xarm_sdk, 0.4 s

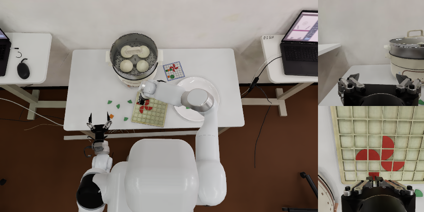R 511 112 16, 5 31 -95, -99 16 0, 9. L 380 319 194, 97 15 -18, 14 -99 -8, 90. Camera 49 -21 1396, 30 0 -95, 2 -100 1
right.set_servo_cartesian([510.5, 112.0, 15.9, -179.9, 18.3, -99.0])
right.set_gripper_position(87)
left.set_servo_cartesian([379.8, 319.0, 193.5, -154.6, -78.7, -17.1])
left.set_gripper_position(850)

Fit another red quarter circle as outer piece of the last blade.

right.set_servo_cartesian([509.7, 101.0, 35.5, -180.0, 18.2, -101.0])
right.set_gripper_position(111)
